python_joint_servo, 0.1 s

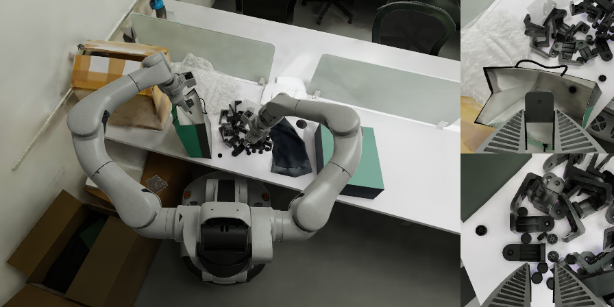R joints 27 -38 -128 -101 116 -47 -11, 521 -99 81, 18 19 -97, 71 -70 -1, 32. L joints -31 48 107 -98 -54 68 -46, 592 196 267, 24 -14 -96, -88 -45 -16, 37. Camera -199 -8 1294, 47 0 -88, 2 -100 2
right.servo_j([0.470, -0.664, -2.241, -1.755, 2.018, -0.824, -0.190])
right.gripper.move(0.032)
left.servo_j([-0.548, 0.846, 1.860, -1.713, -0.939, 1.188, -0.805])
left.gripper.move(0.037)

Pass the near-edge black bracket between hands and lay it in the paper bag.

right.servo_j([0.470, -0.663, -2.240, -1.756, 2.018, -0.824, -0.195])
left.servo_j([-0.506, 0.828, 1.899, -1.689, -1.002, 1.138, -0.709])
left.gripper.move(0.000)
